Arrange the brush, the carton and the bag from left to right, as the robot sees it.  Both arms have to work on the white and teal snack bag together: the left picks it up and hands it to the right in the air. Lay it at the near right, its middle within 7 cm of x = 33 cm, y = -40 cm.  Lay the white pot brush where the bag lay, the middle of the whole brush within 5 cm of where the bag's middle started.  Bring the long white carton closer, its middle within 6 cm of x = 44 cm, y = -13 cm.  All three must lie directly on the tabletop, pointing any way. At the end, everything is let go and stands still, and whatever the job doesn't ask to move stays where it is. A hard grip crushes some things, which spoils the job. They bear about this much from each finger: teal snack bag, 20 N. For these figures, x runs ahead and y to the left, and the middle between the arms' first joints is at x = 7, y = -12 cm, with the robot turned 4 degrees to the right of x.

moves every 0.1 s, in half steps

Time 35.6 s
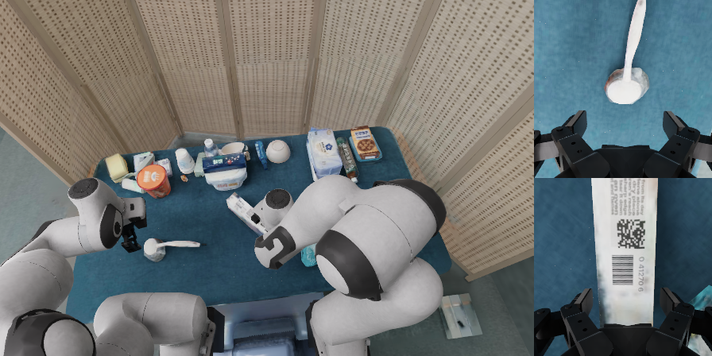C558 R500757344500600501569499572075e539605288 L382733338500600500526500403085e412609241

R500394498
R501394492
R503400494
R502396498
R500434498
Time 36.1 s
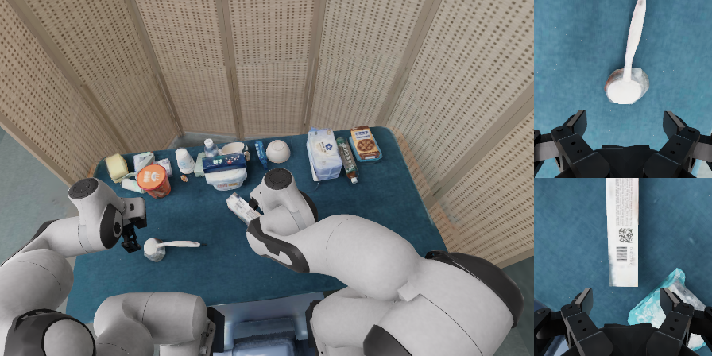C558 R500732344500600501569499572075e551604259 L382733338500600500526500403085e412609241

R498480496
R500516498
R498508502
R500496500
hold
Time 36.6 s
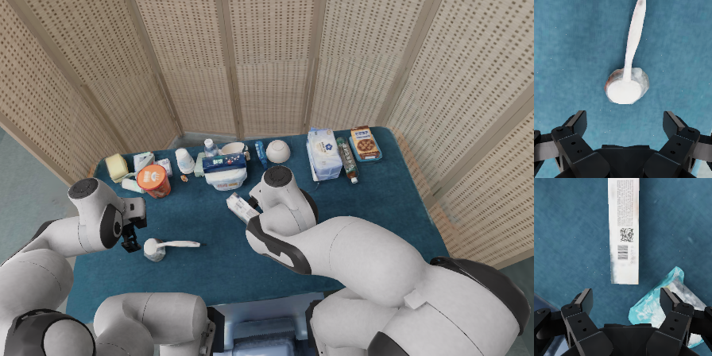C558 R500730344500600501569499572075e552605257 L382733338500600500526500403085e412609241

hold
hold
hold
hold
hold
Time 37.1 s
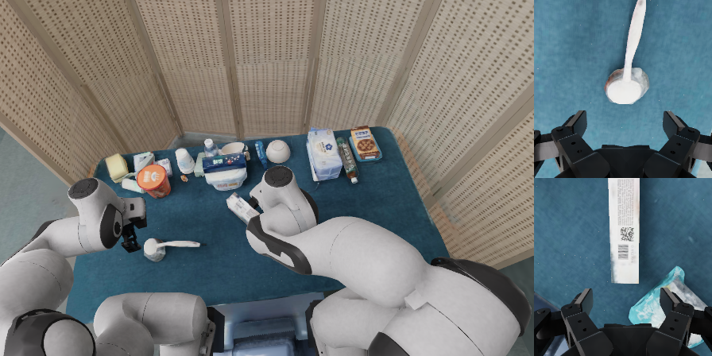C558 R501730344500600501569499572075e552605257 L382733338500600500526500403085e412609241

hold
hold
hold
hold
hold
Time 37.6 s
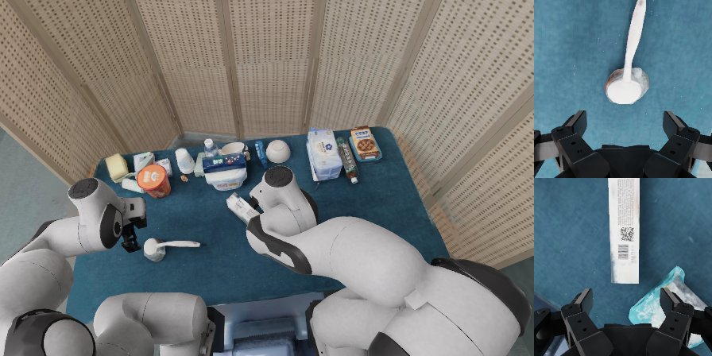C558 R500730344500600501569499572075e552605257 L382733338500600500526500403085e412609241

hold
hold
hold
hold
hold
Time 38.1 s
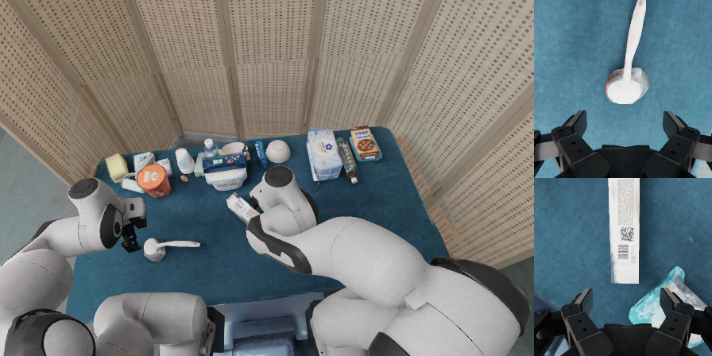C558 R500730344500600501569499572075e552605257 L382733338500600500526500403085e412609241

done
